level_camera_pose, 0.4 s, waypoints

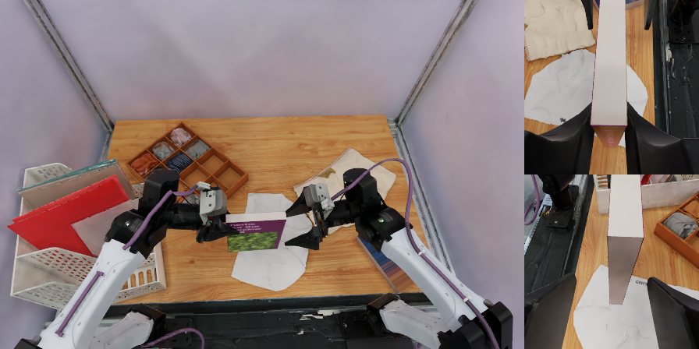R 74 718 286, -97 20 -13, -13 1 99, 69. L -53 696 284, 94 32 8, 9 -2 -100, 20. Camera 979, 1 85 52, 100 -2 0
R518679321403520487487501599069 L487674321594532508509498400020

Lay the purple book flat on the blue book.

R514683323403521490490502600069 L487674321594532508509498400000
